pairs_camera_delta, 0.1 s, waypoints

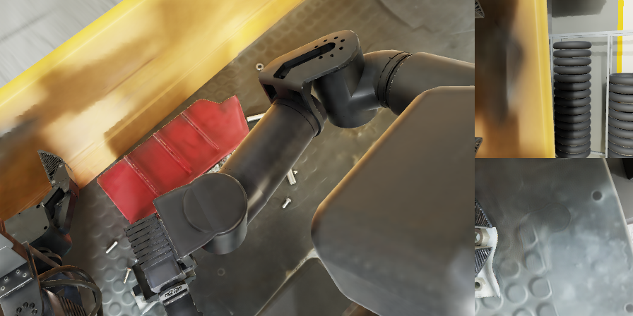R -121 233 733, -9 44 89, -88 39 -28, 17. L -318 15 558, -52 -63 57, 84 -51 20, 103. Camera 789, 0 -40 -92

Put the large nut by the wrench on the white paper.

R: position x=+0 y=+1 z=+2 rotation rx=+0.1 ry=-0.1 rz=-0.1 grip=+13
